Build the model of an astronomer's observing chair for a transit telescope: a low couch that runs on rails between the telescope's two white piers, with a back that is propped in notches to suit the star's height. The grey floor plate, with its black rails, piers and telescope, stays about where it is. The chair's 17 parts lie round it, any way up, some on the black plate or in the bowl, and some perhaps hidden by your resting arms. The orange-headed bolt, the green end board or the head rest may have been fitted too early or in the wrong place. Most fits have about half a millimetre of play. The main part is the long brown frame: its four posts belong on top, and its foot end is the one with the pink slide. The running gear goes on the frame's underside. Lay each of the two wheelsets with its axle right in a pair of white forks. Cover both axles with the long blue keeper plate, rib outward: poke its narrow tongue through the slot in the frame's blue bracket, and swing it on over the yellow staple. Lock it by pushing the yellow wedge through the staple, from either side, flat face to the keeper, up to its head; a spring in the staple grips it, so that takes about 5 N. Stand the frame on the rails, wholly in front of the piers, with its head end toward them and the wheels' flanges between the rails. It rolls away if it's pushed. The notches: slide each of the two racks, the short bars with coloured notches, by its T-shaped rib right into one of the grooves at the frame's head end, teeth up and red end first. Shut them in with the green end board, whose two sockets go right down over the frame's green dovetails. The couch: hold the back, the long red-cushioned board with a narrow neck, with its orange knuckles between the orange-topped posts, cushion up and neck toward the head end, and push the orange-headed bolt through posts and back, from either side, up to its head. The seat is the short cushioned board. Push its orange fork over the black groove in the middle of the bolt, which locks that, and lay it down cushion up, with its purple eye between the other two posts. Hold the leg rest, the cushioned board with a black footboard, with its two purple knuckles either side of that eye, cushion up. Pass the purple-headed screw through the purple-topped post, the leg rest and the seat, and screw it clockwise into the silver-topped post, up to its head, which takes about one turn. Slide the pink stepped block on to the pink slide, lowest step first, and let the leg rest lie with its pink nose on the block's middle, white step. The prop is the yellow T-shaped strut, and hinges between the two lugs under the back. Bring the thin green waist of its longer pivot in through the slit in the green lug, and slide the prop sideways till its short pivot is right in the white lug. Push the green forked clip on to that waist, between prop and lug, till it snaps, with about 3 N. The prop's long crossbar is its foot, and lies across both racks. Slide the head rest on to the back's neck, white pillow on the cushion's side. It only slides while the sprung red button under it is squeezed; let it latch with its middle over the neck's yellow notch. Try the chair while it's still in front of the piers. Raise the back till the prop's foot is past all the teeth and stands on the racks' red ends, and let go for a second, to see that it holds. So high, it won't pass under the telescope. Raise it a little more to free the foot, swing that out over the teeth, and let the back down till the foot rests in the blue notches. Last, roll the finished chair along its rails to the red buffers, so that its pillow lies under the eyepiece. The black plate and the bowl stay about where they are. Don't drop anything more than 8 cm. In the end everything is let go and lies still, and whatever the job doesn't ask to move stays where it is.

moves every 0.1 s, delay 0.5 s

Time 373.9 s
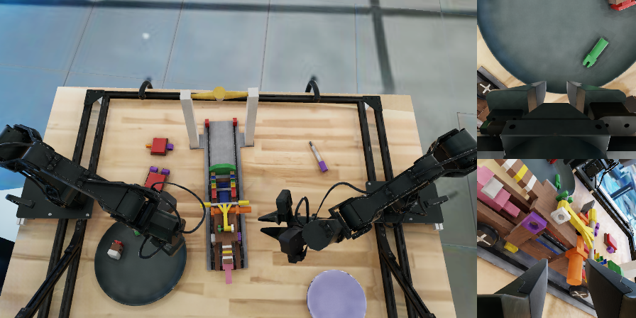C567 R520727302414548519478433571028 L451738299510600500424507565026

L487506501504505496500
L486506501504506497500
L491504500503504498500
L493503501503503498505
L492504502503504497505
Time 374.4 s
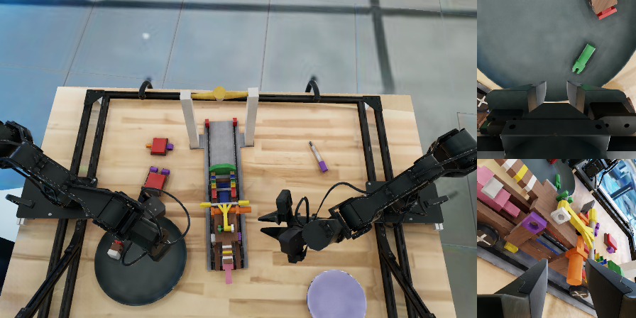C567 R520727302414548519478433571028 L445740299515599506431506572026

L490505502504505496500
L491505502504505497500
L493504501503504497500
L494503501502503497500
L496502501502502498500
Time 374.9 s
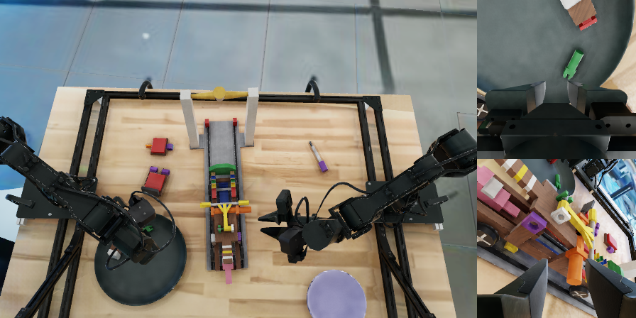C567 R520727302414548519478433571028 L440743300521597510437505578030

L497502501502503498500
L496503502503504498500
L495504502503504497500
L496503502502503497500
L497503501502503498500
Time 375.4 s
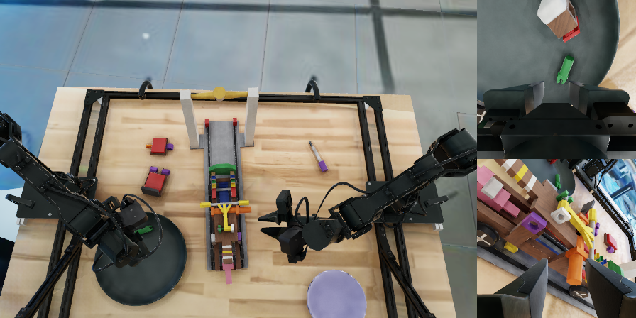C567 R520727302414548519478433571028 L437744300527595513443505582031

L497503501502503498500
L497502501502504497500
L496502502503504497500
L498503501503504497500
L499504502504505496500
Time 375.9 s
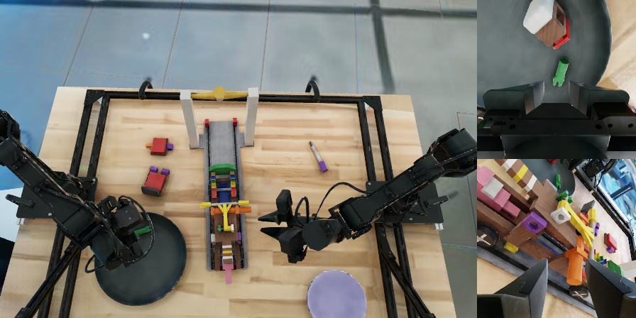C567 R520727302414548519478433571028 L435746302532594515448504585031

L500504503504506495500
L500505503504506495500
L500504502503505496500
L500502501502503498500
hold
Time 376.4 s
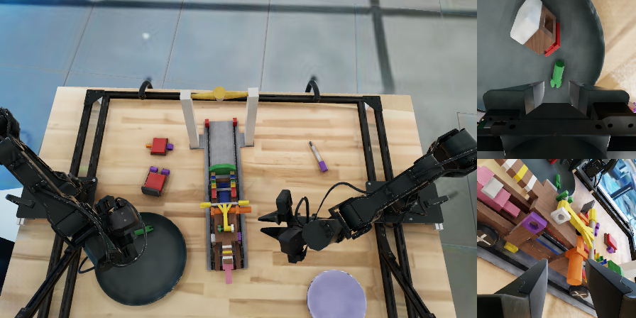C567 R520727302414548519478433571028 L434748302538591517454503589031

hold
hold
hold
L501504501
L502506501
